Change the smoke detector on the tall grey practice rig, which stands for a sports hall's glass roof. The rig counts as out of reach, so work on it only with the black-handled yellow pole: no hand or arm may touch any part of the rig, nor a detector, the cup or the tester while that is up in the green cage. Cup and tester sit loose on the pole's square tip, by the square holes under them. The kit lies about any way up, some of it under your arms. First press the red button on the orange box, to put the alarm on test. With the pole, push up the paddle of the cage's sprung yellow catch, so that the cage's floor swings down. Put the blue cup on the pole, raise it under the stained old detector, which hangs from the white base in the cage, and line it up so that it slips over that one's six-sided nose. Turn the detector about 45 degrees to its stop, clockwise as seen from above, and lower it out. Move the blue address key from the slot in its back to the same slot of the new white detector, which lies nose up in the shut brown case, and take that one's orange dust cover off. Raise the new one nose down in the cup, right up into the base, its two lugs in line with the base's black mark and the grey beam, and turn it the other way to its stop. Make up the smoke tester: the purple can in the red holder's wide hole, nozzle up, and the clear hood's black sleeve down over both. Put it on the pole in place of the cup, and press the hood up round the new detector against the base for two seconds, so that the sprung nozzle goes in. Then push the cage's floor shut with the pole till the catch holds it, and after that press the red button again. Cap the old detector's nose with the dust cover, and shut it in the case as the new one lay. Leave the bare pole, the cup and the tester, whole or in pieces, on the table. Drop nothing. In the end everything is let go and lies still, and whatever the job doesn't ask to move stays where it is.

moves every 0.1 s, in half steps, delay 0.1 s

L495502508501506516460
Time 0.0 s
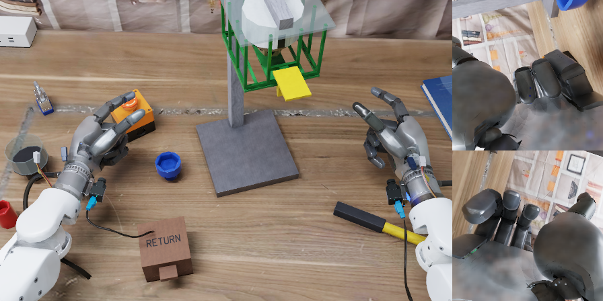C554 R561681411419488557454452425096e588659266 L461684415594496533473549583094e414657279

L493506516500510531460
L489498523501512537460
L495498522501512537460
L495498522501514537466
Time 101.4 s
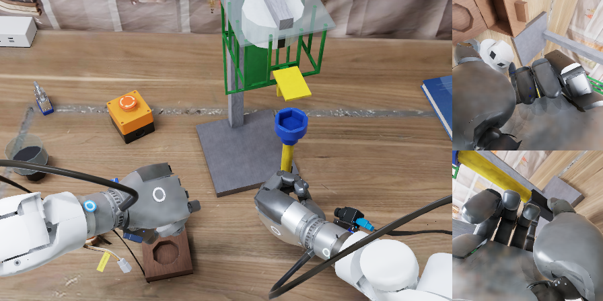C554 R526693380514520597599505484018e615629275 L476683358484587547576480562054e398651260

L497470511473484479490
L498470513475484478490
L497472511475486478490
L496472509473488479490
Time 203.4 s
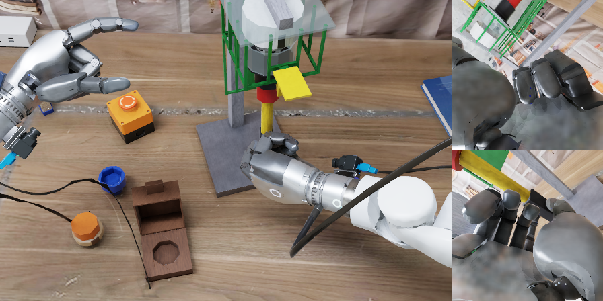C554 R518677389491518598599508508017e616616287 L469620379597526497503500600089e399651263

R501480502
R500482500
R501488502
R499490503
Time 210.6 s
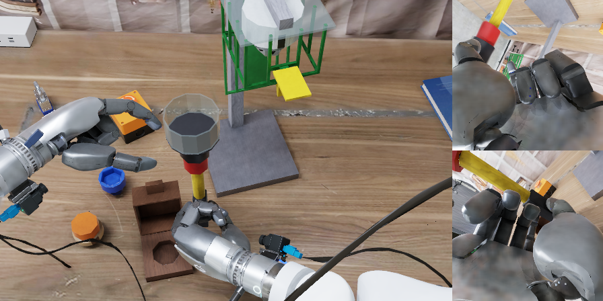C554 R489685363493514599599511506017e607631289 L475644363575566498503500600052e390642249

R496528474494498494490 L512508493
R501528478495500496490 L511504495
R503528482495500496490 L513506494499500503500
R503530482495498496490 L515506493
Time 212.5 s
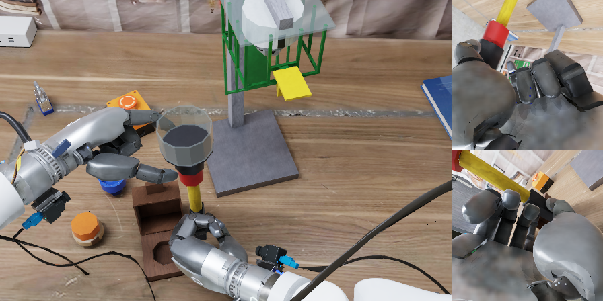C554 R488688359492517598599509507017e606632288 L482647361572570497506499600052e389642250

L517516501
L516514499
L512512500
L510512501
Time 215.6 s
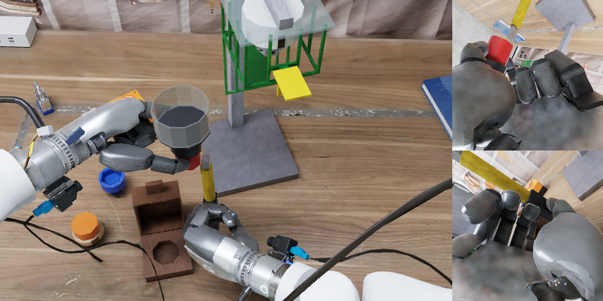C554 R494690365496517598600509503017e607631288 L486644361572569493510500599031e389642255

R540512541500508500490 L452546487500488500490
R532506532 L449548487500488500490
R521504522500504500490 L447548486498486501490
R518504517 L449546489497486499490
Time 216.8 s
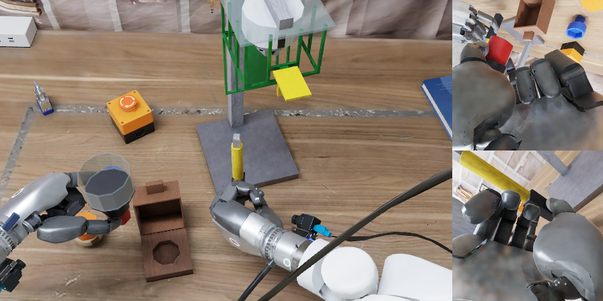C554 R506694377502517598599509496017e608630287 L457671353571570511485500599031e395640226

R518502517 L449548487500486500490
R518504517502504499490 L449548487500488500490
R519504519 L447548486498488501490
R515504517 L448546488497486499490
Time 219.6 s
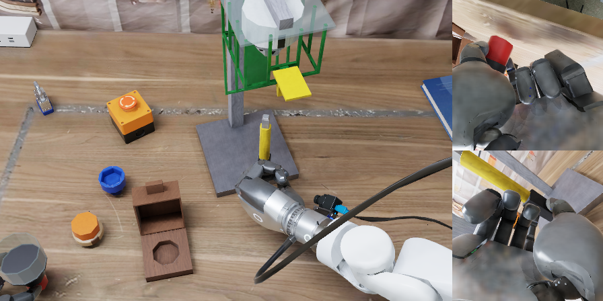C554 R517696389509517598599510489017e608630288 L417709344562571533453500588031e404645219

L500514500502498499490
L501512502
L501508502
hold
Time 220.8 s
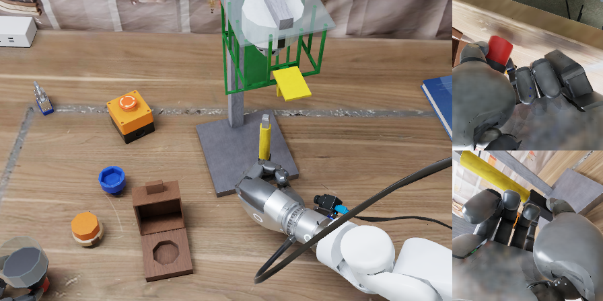C554 R517696389509517598599510489017e608630288 L417711344562570534452500588031e404646220

L500514500
L500508500
L500504500499500498526
L500502500499500498526
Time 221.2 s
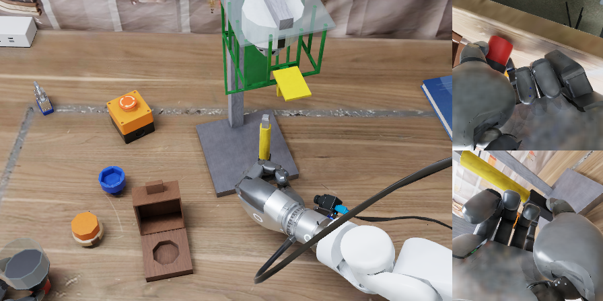C554 R517696389509517598599510489017e608630288 L417713344563570533453501588033e404647221

L500500500500500500516
hold
hold
hold
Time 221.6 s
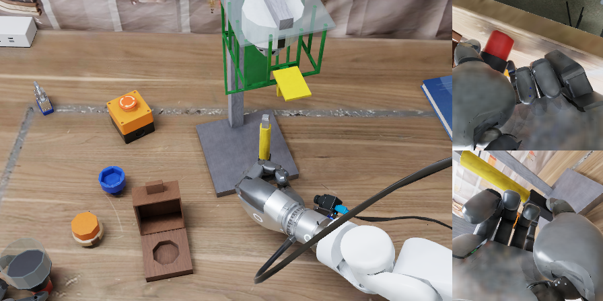C554 R517696389509517598599510489017e608630288 L417713344563570533453501588051e404646221

R496500512500504500490 L482482490
R492500521500506500490 L465464482
R491498527502506499490 L454452479
R495498529502506499490 L456450478
R493498530500508500490 L474470485
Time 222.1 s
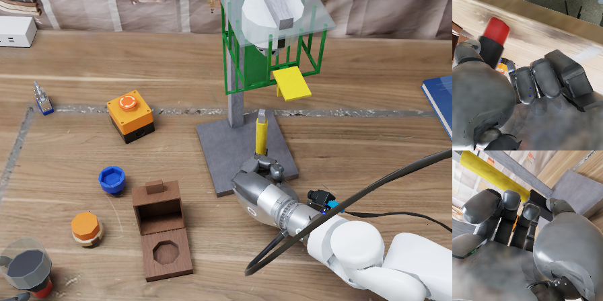C554 R516697393512517598599510486017e605631290 L411706341564570533453502588051e401643218

R493498530500508500490 L491490494
R490496530503506501490
R493496530503506501490
R495498529502506499490
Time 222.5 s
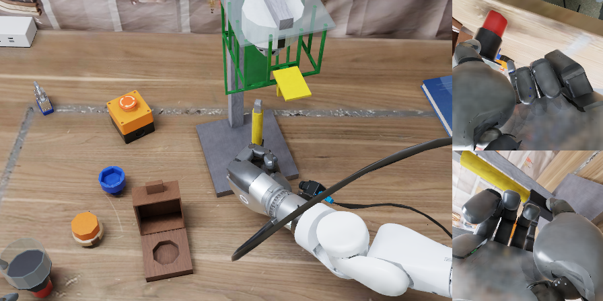C554 R514697399517516597598510481017e601633293 L408704340563570533453501588051e400640217

R495500529500506500490
R493498530500506500490
R494496532502508499490
R496482521
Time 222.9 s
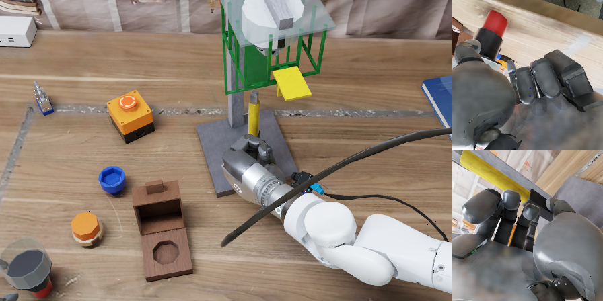C554 R513697404521516596597510477017e597634296 L408704340563570533453501588051e400640217

R499474510
R500472507
R501476506
R502480503
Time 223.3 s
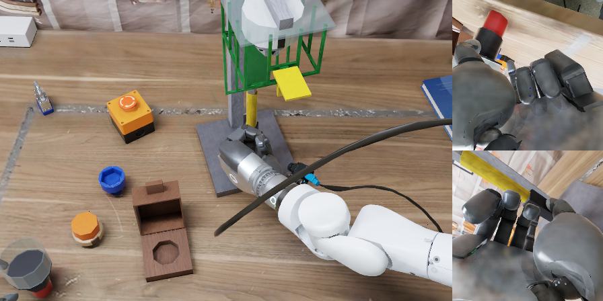C554 R512693406523516596596510476017e597634298 L408704340563570533453501588051e400640217

R502482503
R503482505500502500490
R503482505
R500486504
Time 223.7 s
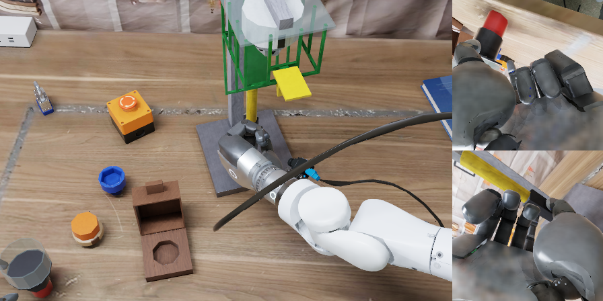C554 R512690406523517596596510475017e598632298 L408704340563570533453501588051e400640217

R502492503
R503496501
R503498501
R504498502
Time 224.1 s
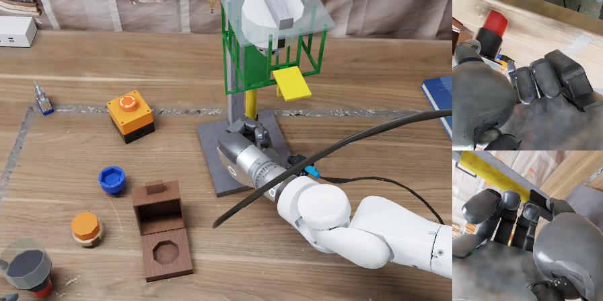C554 R512689407523516596596511475017e598632298 L408704340563570533453501588051e400640217

R504498502
hold
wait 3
R505494481503502501490
R510486463
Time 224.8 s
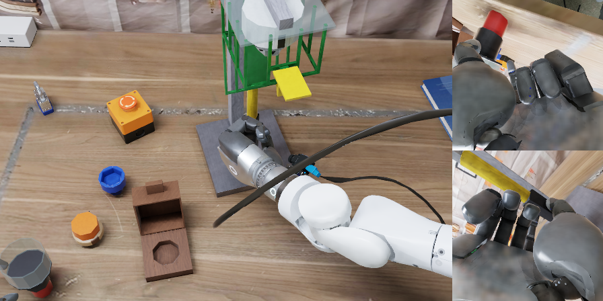C554 R512688407524516596596511474017e598631298 L408704340563570533453501588051e400640217

R507492454
R507496454
R506496461
R505496466
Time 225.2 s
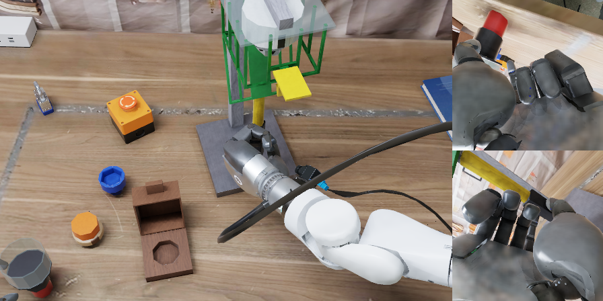C554 R514685399525515596596511474017e603630294 L408704340563570533453501588051e400640217

R504492469
R504490469
R506488468
R506484468
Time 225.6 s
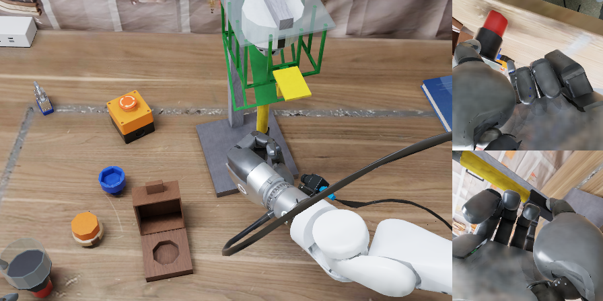C554 R516683393525515596596511474017e607628291 L408704340563570533453501588051e400640217

R507476465
R506468464
R504462469
R504460472
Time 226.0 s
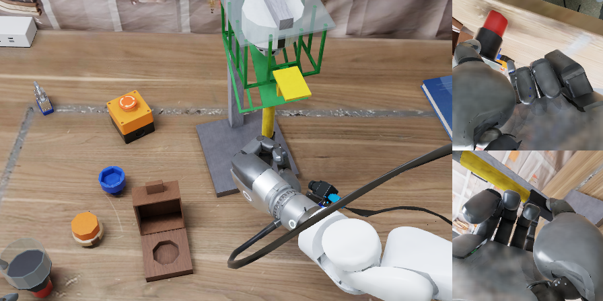C554 R517679388525515596596511474017e611626288 L408704340563570533453501588051e400640217

R502454477
R503450482
R501450490
R501454494
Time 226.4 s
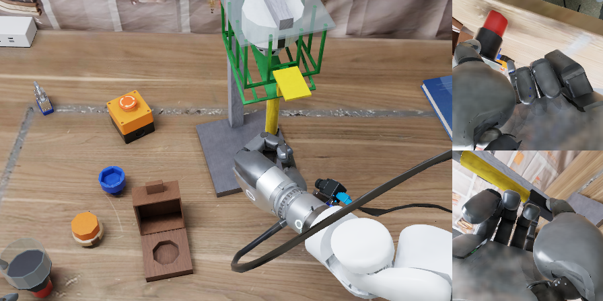C554 R518669383524516596596511474017e615621286 L408704340563570533453501588051e400640217

R501466497
R500478500
R498490501
R500496500
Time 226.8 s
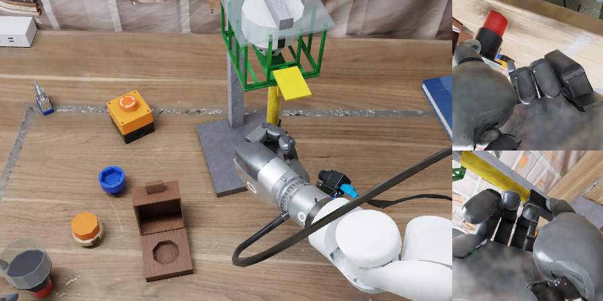C554 R519664382524515596596511474017e616618286 L408704340563570533453501588051e400640217

R500506500
R500514500
R499518498
R495520496
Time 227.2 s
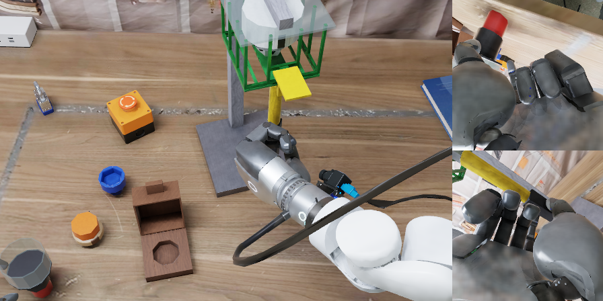C554 R519664383525515596596511474017e616618286 L408704340563570533453501588051e400640217

R496520498
R496520498
R498516497
R498510497
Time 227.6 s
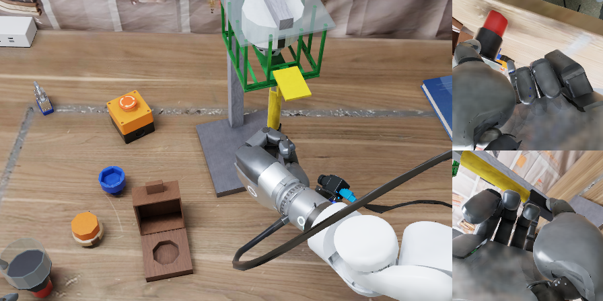C554 R519667383525515596596511474017e615620286 L408704340563570533453501588051e400640217

R496506498
R496504498
R496504498
R498504497
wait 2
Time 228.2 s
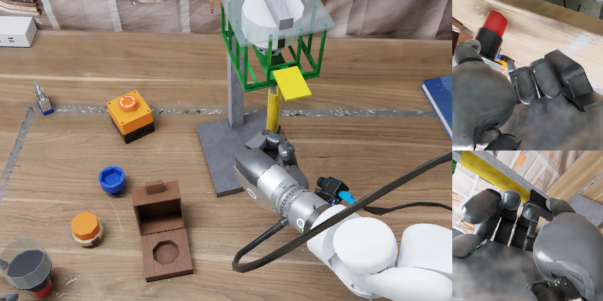C554 R519668382524515596596511474017e615620286 L408704340563570533453501588051e400640217

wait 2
R516512495488508507490
R532526492476516515490
R544526492473520517490
R545522493473520517490
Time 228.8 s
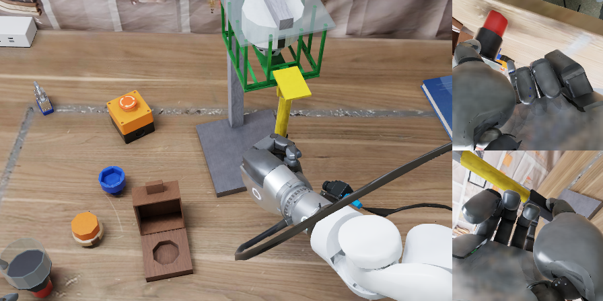C554 R523673380530528591593514466017e616619284 L408704340563570533453501588051e400640217

R543522494474520516490
R543520494476520517490
R543522494477520519490
R543522494477520519490
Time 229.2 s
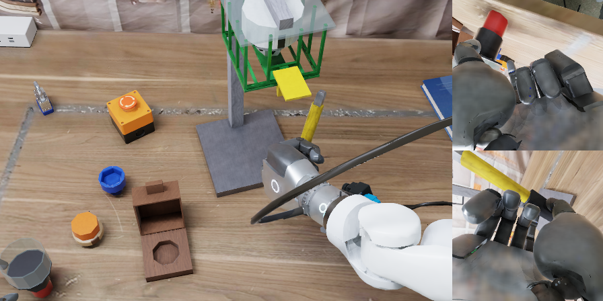C554 R531679378537550578585517450017e618617282 L408704340563570533453501588051e400640217

R543526494475520520490
R546524495475520520490
R547524497478520521490
R548522498480520522490
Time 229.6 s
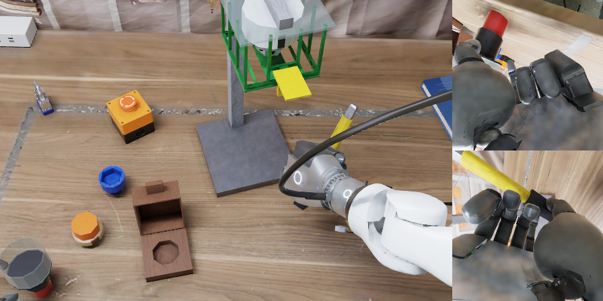C554 R539685376537570561574518435017e621614279 L408704340563570533453501588051e400640217

R547526497479520523490
R548528494479520523490
R548526494481520523490
R548526494481522523490
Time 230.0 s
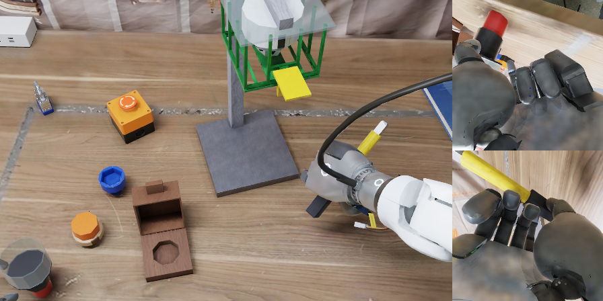C554 R547691374530584544561519423017e623611275 L408704340563570533453501588051e400640217

R548528494481522523490
R545526496484520524490
R540522496488518519490
R535520495491516515490
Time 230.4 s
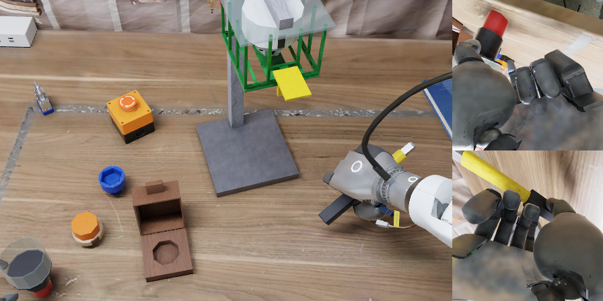C554 R555696372520593529546518413017e625609271 L408704340563570533453501588051e400640217

R529518494492514517490
R532518494492514517490
R532520494492514517490
R531520493492514517490
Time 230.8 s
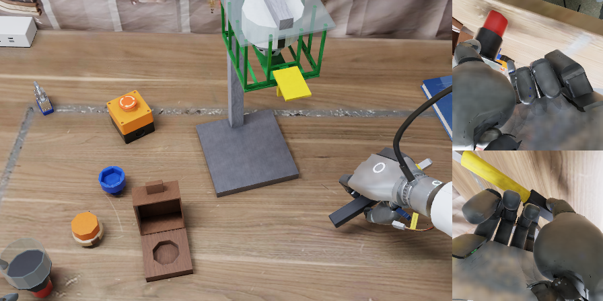C554 R560700371510597522534518408017e625608268 L408704340563570533453501588051e400640217

R530522491492516517490
R530522491492516517490e501508483
R530522491492514517490
R531520493493514516490
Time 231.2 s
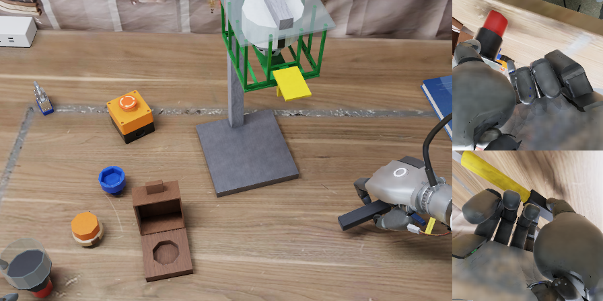C554 R565704370499599516522516404017e626609266 L408704340563570533453501588051e400640217

R530520496493516516490
R528520492493516516490
R517514494496508509490
R515516493495506508490
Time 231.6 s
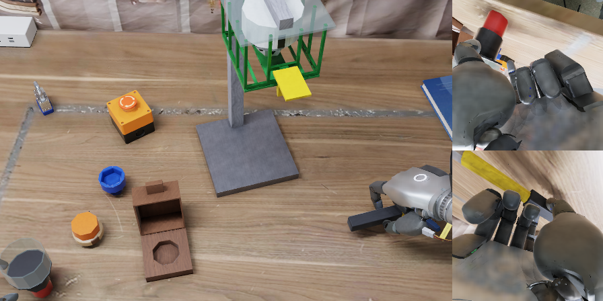C554 R570707369490599513510514401017e626609264 L408704340563570533453501588051e400640217

R511514495495508510490
R514516496496508509490
R507510496499504506490
R502510496
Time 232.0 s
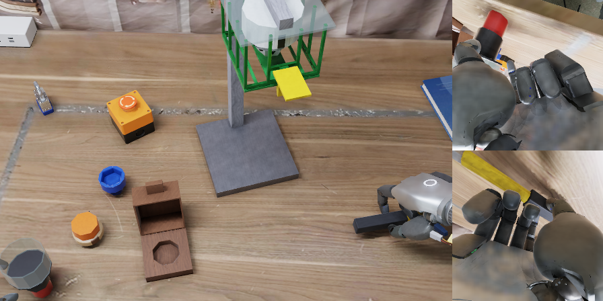C554 R573710368485598511505512401017e626610264 L408704340563570533453501588051e400640217

R499512498
R501514497499500503490
R501516497498502504490
R502512499
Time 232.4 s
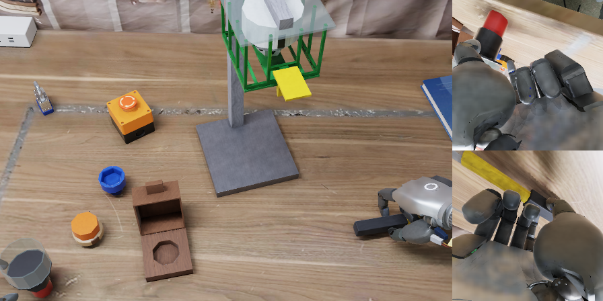C554 R573712368484598511505512401017e626611264 L408704340563570533453501588051e400640217

R499504498
hold
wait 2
R497506499
R498512501
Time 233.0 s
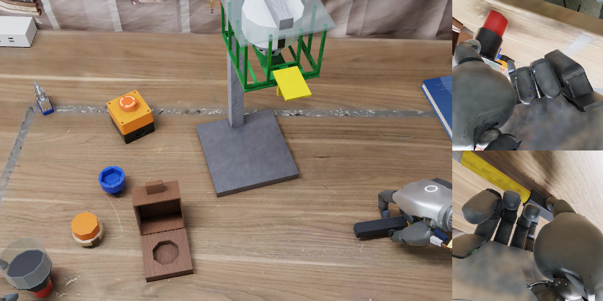C554 R573713368483598510503511401017e625612265 L408704340563570533453501588051e400640217

R500512500
R500512500
R500514500499500498490
R499514498
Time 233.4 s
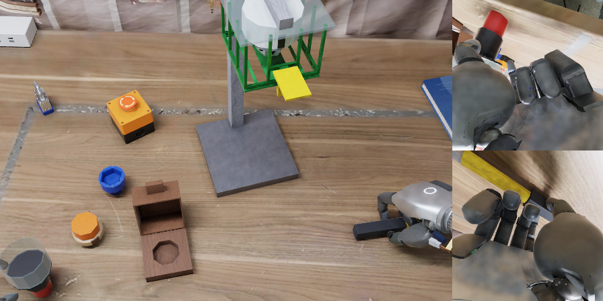C554 R573716368483598510503511401017e625613265 L408704340563570533453501588051e400640217

R499508498499500498528
R500504500500500500528
R500502500500500500519
hold
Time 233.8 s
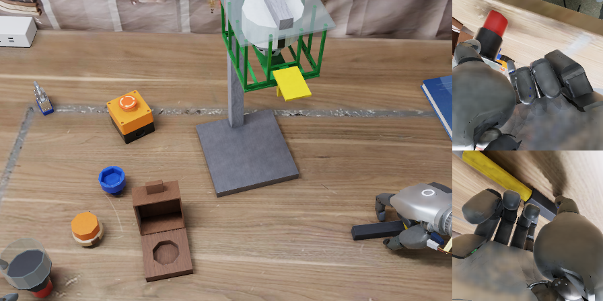C554 R573717368484598510503511401038e625614266 L408704340563570533453501588051e400640217

hold
hold
R505472497 L475494509496506512460
R509442495 L449488520491512524460
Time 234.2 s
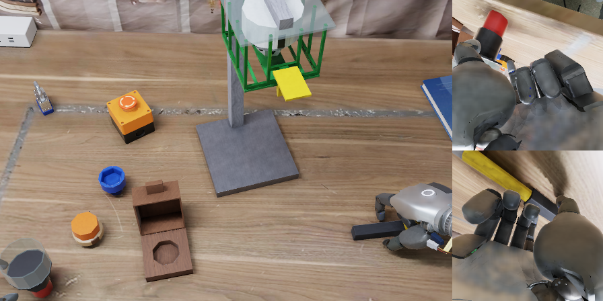C554 R573717368484598509503510401040e625613265 L408704340563571532454501589039e399640217

R508442502 L450484522495508522475
R504438507 L465488524495506519489
R501430502 L475494527494508520500
R503418505 L473484540495510522500
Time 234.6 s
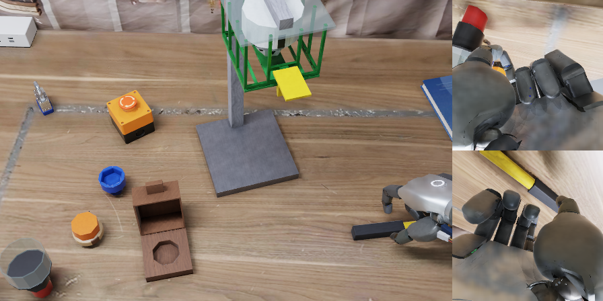C554 R574706367484598509503509400040e627607262 L400702344553581524460500591000e393636221

R501446502 L483488529497506514500
R500472496e500504477 L500488542498506513500
R499486498 L513492560494508518500
R500496500 L519482577495508519500
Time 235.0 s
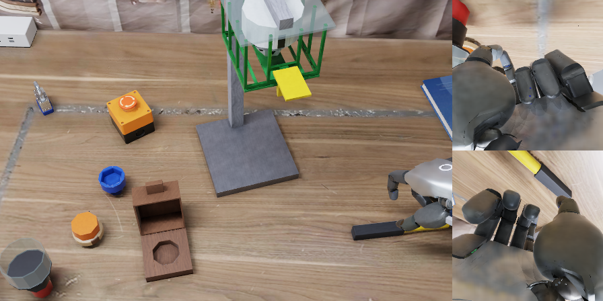C554 R575698367484598510503510401040e627607256 L397701351544588518464499593000e389633227

L527482575497508518500
L533488569497508514500
L536490570498508513500
L524494546498504508500
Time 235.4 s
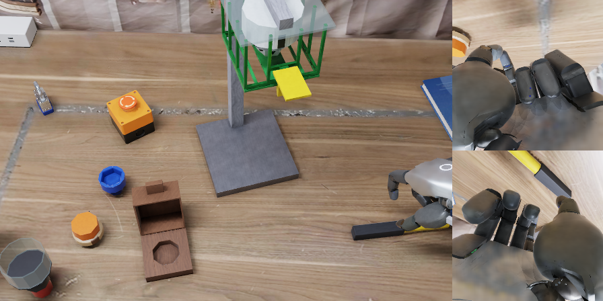C554 R575697367484598510503510401040e627607256 L402699365533593513470498595000e385633237

L527492544499504506500
Re498514492 L532496556496504509500
Re496518490 L539490567497506511500
L529492543500504507500
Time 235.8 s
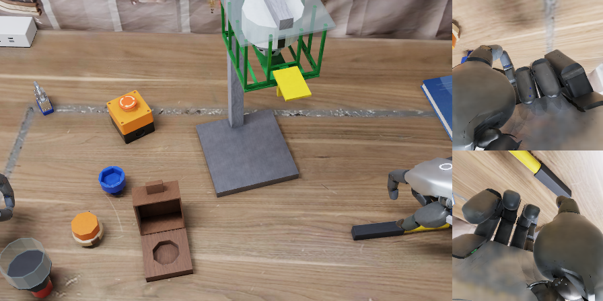C554 R575697367484598509503510401040e627608256 L406698374528595510472498596000e384633245

L528496542499504506500
L535498553498504508500
L541492566499504510500
Re496522486 L529494543
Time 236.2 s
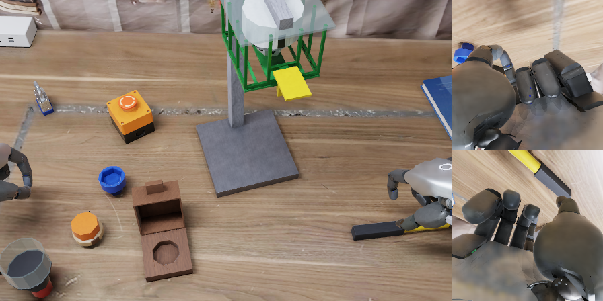C554 R575697367484598510503510401040e626609255 L413697386522597508475498597000e384634257

Re495526484 L532496541498504504500
L534500552497502507500
L543494565500504507500
L531496542
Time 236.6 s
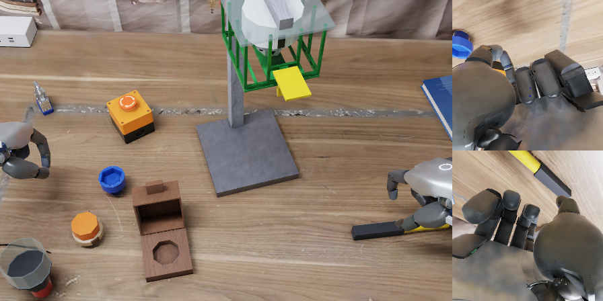C554 R574697367484598510503510401040e626612253 L420696395517598506477498597000e386636267

Re491534482 L530498540499502503500
Re490542480 L534500552497500507500
L546494563499502506500
R504500500 L532494541
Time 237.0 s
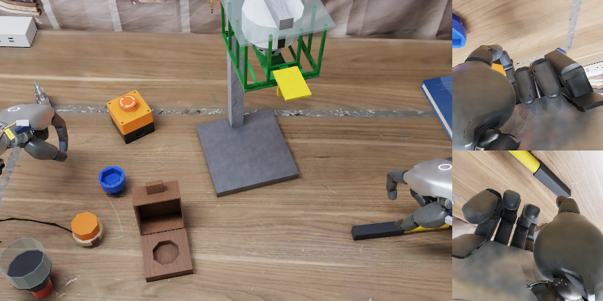C554 R574697367483598510504510401040e625616252 L427696405514599505479498598000e390638277

L530496540498502504500
Re487544480 L533500553497502507500
Re484552477 L547492565499504506500
L530496540
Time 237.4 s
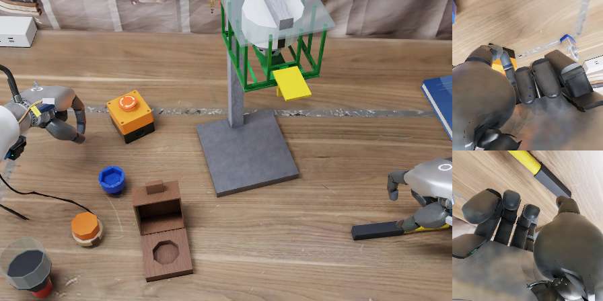C554 R574698367484598509504510401040e624619250 L433695414510599503481499598000e396639287

R506498501 L520496528
R504500500 L513500525499500503500
Re486538485 L520498528499502503500
Re484540486 L522498529499502503500
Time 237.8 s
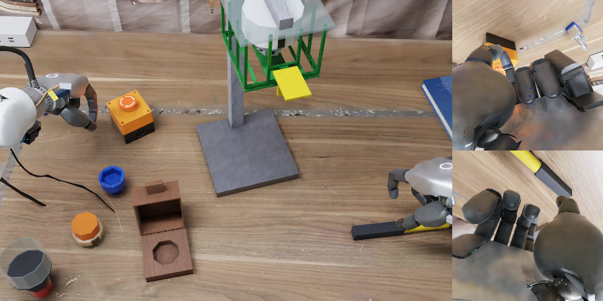C554 R575697367484598510503510401040e623622249 L438695420508600503482499598000e400639295

L520498528498500504500
L520498528498500504500
L519496531
L520498528499502503500
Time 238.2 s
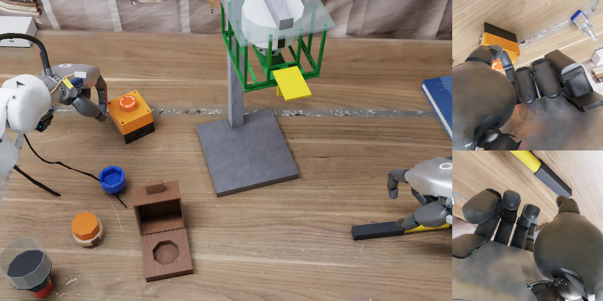C554 R575697367483598510503511401040e622625248 L441694425506600502483500598000e405638301

Re490522492 L520498528
Re491522494 L520498528500502504500
L520496528
L522496529499502503500
